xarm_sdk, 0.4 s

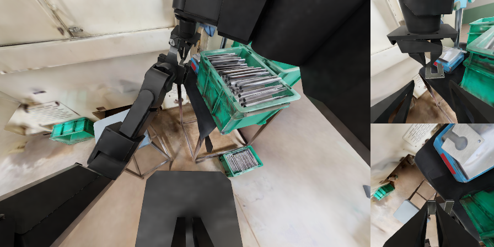R 719 40 98, 16 12 -98, -33 -93 -17, 14. L 644 57 105, 92 -32 -23, -37 -91 -20, 67. Base. Camera 219 29 352, 50 0 -86, 1 -100 1
right.set_servo_cartesian([719.2, 40.1, 98.2, -170.3, -6.3, -20.7])
right.set_gripper_position(119)
left.set_servo_cartesian([644.3, 56.9, 104.6, -138.9, -72.6, -61.8])
left.set_gripper_position(569)
base.move(0.0, 0.0, 0.0)

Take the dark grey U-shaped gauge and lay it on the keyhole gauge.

right.set_servo_cartesian([720.8, 41.5, 103.4, -169.1, -6.6, -23.6])
right.set_gripper_position(0)
left.set_servo_cartesian([651.1, 54.4, 100.8, -138.9, -72.6, -61.7])
left.set_gripper_position(567)
